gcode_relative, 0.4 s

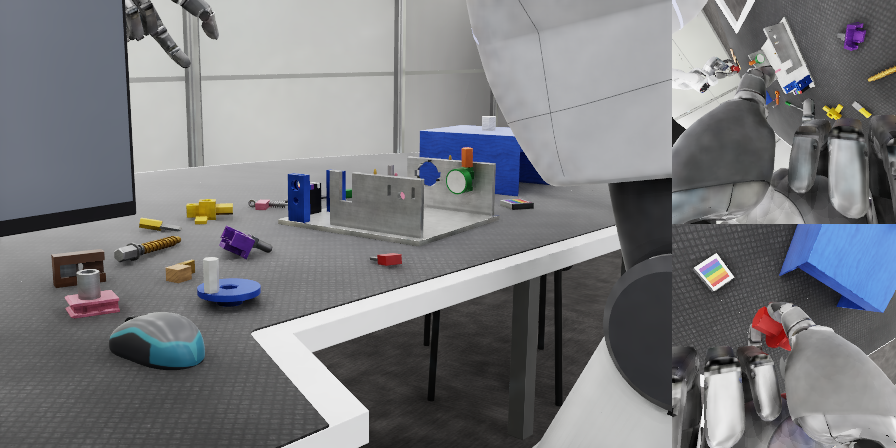R 292 -374 115, 53 20 -83, 85 -18 50, 22, tips -50 -81 195, -48 -112 195, -28 -79 94, -8 -80 88, 11 -86 81. L 413 305 265, -43 -50 -75, 87 0 -50, 52, tips -55 69 193, -54 133 194, -26 85 90, -5 87 85, 13 92 75. Camera -397 926 251, 67 -72 -20, -73 -68 0

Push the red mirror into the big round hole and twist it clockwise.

T1 G91 G1 X-0.3 Y-12.3 Z5.4 A1.0 B-2.7 C-2.3 S8.0
T2 G91 G1 X0.0 Y0.0 Z0.0 A0.0 B0.0 C0.0 S54.6
